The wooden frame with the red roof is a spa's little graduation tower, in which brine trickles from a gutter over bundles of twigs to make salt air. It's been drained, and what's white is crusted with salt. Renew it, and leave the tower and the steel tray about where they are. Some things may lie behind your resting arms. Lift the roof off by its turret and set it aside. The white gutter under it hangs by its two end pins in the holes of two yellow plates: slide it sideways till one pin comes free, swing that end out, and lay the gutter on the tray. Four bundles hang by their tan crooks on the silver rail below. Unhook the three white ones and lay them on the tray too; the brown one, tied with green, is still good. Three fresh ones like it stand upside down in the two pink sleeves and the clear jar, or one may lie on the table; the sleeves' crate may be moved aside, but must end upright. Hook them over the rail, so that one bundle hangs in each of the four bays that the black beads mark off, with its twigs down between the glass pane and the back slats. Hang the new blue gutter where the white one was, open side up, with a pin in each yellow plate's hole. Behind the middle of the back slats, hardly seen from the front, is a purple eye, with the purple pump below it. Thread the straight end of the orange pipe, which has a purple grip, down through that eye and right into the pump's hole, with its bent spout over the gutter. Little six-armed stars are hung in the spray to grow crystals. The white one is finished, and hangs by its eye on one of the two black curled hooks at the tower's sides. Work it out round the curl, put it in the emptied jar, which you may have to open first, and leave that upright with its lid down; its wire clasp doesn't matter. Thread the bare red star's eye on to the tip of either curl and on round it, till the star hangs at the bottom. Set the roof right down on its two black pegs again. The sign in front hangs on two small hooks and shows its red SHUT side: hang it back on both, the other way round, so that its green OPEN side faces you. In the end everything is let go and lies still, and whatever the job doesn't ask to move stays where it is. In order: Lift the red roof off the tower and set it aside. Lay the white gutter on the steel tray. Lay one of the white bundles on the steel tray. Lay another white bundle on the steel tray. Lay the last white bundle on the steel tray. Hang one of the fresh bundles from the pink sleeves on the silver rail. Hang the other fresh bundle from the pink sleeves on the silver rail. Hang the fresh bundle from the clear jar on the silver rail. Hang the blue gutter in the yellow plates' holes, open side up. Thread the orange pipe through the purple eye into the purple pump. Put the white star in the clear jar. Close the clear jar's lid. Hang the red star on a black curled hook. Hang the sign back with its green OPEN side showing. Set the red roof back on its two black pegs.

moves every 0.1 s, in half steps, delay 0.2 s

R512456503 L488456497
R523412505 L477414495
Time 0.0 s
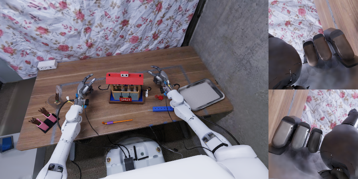C556 R528681417407489534474455415094e596659283 L432678394585491552460553575094e418657248

R534380503 L467386491
R535380497503498497500 L470388487
R535422469497494485494 L481424463494506511494
R536454446492490478494 L492454441486510519494
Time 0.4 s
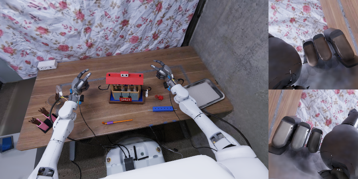C556 R533663418406490534474454415094e606654281 L427660393585491552461554575094e411652242

R528478445492490478500 L497476440486510517500
R529482443493488476494 L499480438486510517495
R532482437491488476494 L498484432484512519495
R528484445492490478500 L497484440486510517500
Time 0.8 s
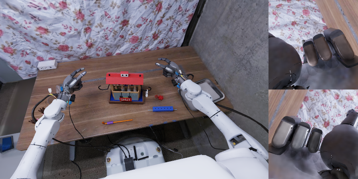C556 R539656408404505527473453416085e620644276 L426653382589505546459556572085e400642232

R527484442492488478495 L499486438486510519494
R530486437491488476494 L501486431483512521494
R528484447493490476500 L499484440486510517500
R526484444492490478495 L497486440486510517495
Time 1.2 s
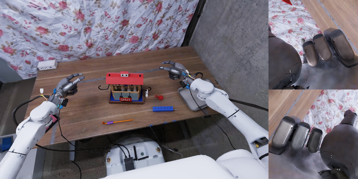C556 R545652397404522519472452417077e631631270 L425649369590522537457559569077e393629223

R530484437491488476495 L498486432484510519495
R528484445492490478500 L496484442486508517500
R530480447492490478495 L499482440486510517495e503484466
R532480439491488476494e511482470 L498480434484512519494e505488466
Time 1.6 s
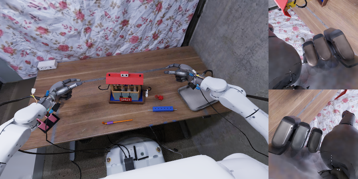C556 R551649386408538510471451418071e637621264 L425646358589535529455560566072e391619215

R527478449492490480500e507488477 L496476444488508516500
R527476451492492480495 L495476446488508518495
R531478443493490476495 L498480434484510519495
R525478450494490480500 L498478444488510516500
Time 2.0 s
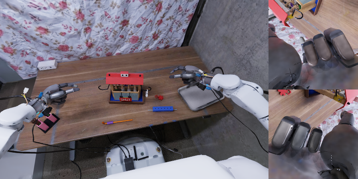C556 R556647374415552500469450419062e639616260 L425644345585549517452562562062e391616209

R525478448492490480500 L496478444488510516500
R531480441491488476500 L495482436484510519500
R523478450494490480500 L498480444486508515500
R523480450494490480500 L500480445488508516500
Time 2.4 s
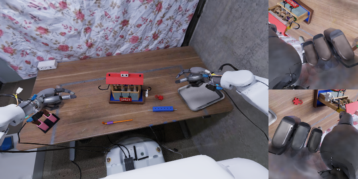C556 R563643363425565490468450420060e641611257 L424640332579561505449562559060e391611205

R526484444491490477500 L498482442486510517500
R523482450492490480500 L499482447486510515500
R512488472496494489500 L499488469494506511500
R509492477498496491500e500498498 L501492476494504509500
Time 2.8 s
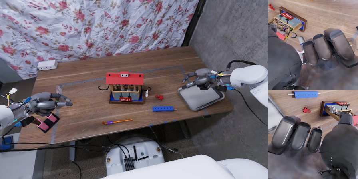C556 R568639353435574481466450420060e642607255 L423637321572569493446562557060e391607203

R512494472496494489500e500496500 L502494472492504509500
R508490473496494491500 L502492474494504507500e500498498
R508492481497496493500 L501492478494504507500e500500498
R506496483497496493500 L499492484497504505500
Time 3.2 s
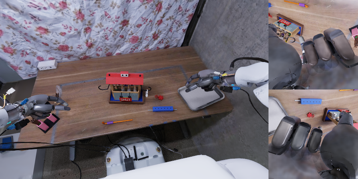C556 R570638348441577477466450420060e642605254 L423636316568573488444562555060e391604202

R505496485497498493500 L501492488497504503500
R503496484497498493500 L501496486497502503500
R505496485497496493500 L499496485497502505500
R505498485497496495500 L501496484497502505500
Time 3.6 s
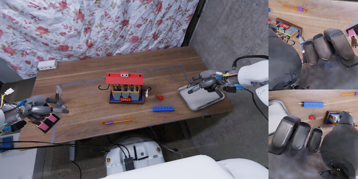C556 R572637345445580475464451421060e642603254 L423634313565574485443561555060e391604201

R502498490 L500498490
R499500496 L501500496
hold
hold
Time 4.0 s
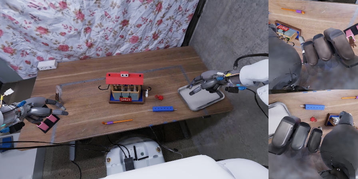C556 R572636344447580473465450421060e642602253 L423634311564575483442561555060e391603200

hold
R523486509507498495500 L474484498503502505500
R547470518514496493500 L449470497508504512500
R558462523516498493500 L439464499512502513500
R558462523514500493500 L439464497512502513500
R558460525514498491500 L437464497512502513500
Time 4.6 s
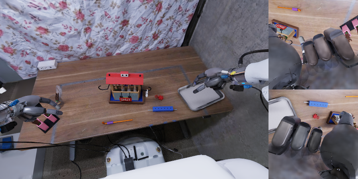C556 R579632346451585478465458416060e642602251 L416629311558580485440554559060e392603199

R558460525516498491500 L439464499512502513500
R560462523516500493500e502486474 L437464499512500513500e506486483
R560462523516500493500e501484476 L437464497512502513500e506484483
R558466523514500493500 L442468496510502512500
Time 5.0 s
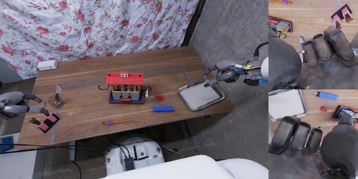C556 R590624351457589487464470411060e643602247 L404622310549587491436543564060e393603195

R538478514509500496500 L462478498505500507500
R530482511507500497500 L469482500505500505500
R530482511507498497500e502486490 L469482500505500507500
R530480513507500497500e503482488 L471482500505500507500e502484490
